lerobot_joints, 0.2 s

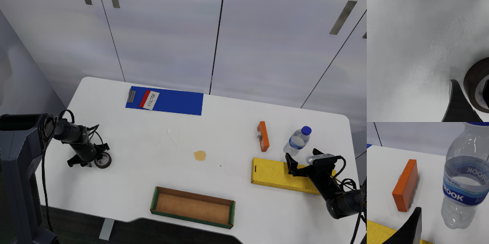R joints -23 149 -63 -46 -65 6, 483 -355 90, 86 34 -37, 36 -93 0, 99. L joints 12 134 -63 1 21 -28, 335 386 25, 0 0 -100, 64 -77 0, 29. Camera 17 -16 958, 51 10 -85, 19 -98 0
{"right_j1.pos": -22.8, "right_j2.pos": 149.2, "right_j3.pos": -63.0, "right_j4.pos": -45.6, "right_j5.pos": -64.7, "right_j6.pos": 6.2, "right_grip.pos": 99, "left_j1.pos": 12.4, "left_j2.pos": 134.5, "left_j3.pos": -63.3, "left_j4.pos": 1.2, "left_j5.pos": 20.9, "left_j6.pos": -27.9, "left_grip.pos": 30}

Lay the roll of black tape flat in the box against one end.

{"right_j1.pos": -22.8, "right_j2.pos": 149.2, "right_j3.pos": -63.0, "right_j4.pos": -45.6, "right_j5.pos": -64.7, "right_j6.pos": 6.2, "right_grip.pos": 100, "left_j1.pos": 11.9, "left_j2.pos": 136.4, "left_j3.pos": -63.9, "left_j4.pos": 1.3, "left_j5.pos": 19.5, "left_j6.pos": -28.5, "left_grip.pos": 25}
